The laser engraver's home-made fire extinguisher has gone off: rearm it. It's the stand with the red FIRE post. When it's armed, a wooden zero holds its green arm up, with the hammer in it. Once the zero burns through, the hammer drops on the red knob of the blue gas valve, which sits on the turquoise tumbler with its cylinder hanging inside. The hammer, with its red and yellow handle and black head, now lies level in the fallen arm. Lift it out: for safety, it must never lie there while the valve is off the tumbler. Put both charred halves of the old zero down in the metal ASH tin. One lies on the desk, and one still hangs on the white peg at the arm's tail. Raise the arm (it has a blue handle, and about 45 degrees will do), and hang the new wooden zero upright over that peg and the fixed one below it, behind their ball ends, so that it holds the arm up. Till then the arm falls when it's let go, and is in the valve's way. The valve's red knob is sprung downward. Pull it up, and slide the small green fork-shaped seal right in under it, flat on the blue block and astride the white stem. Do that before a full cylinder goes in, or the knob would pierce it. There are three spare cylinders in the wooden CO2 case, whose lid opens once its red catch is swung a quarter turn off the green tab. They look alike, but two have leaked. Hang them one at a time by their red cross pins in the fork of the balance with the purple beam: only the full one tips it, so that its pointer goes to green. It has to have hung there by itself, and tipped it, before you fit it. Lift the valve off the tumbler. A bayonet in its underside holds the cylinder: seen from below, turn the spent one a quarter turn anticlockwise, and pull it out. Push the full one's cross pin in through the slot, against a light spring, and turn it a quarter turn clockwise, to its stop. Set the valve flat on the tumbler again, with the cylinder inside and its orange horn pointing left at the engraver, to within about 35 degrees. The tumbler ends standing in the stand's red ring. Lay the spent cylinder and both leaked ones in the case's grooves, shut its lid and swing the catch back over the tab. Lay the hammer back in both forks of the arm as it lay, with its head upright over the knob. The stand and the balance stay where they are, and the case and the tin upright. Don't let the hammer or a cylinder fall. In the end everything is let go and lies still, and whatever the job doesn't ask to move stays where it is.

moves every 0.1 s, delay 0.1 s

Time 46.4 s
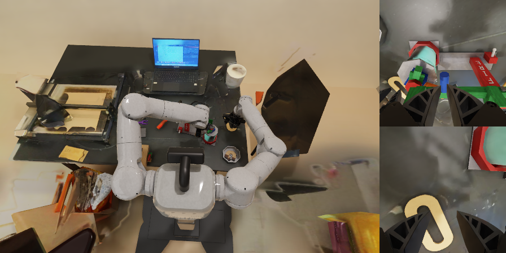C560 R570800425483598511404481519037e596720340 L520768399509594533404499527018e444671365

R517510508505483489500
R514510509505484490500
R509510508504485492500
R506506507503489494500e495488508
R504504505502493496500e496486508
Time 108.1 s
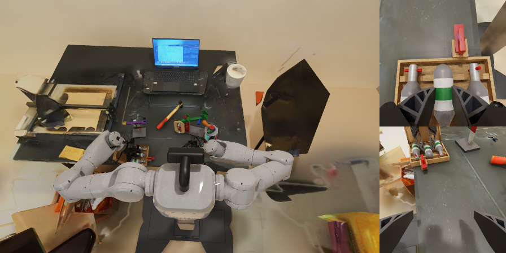C560 R491794367429567521528500596085e605726325 L424812372544590503496505400026e378718300

L503492501500500504490
L506476503501501506490
L508462505501501507490
L509457505501501507490
L508458504502501506490
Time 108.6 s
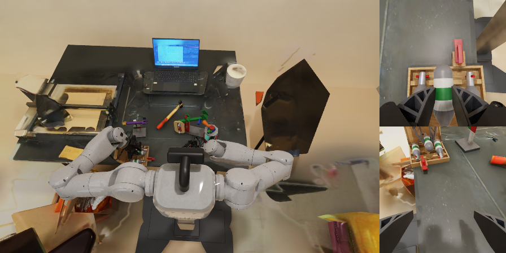C560 R490794367429567521528500596085e605726325 L426801373536593503496504400026e376712302

L506467504502501504490
L503479502501501504490
L502490501
L502495503
L500499502
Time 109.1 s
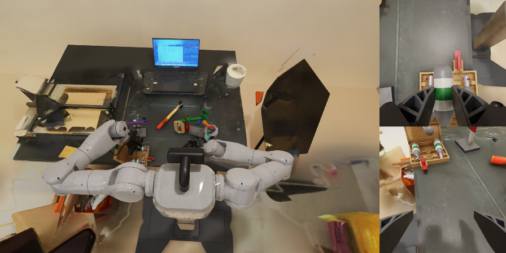C560 R490794367429567521528500596085e605726325 L428790374530595504495505400026e375704304

hold
hold
hold
L499498501e500499500
L495497502500499501490e499490502
L490495504501499503490e499478504
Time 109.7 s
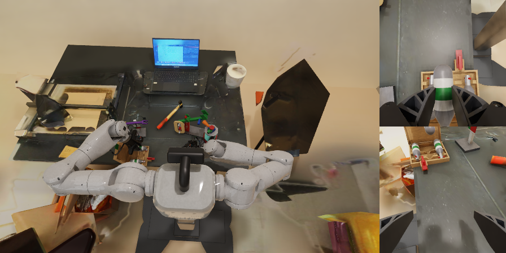C560 R490794367429567521528500596085e605726325 L428789374530595504496505400026e375703304

L485491507503498505490e499467507
L483488510503498507490e502458511
L482485514504499508490e506451516
L486490511503500510490e512445524
L490492509502501511490e519444529
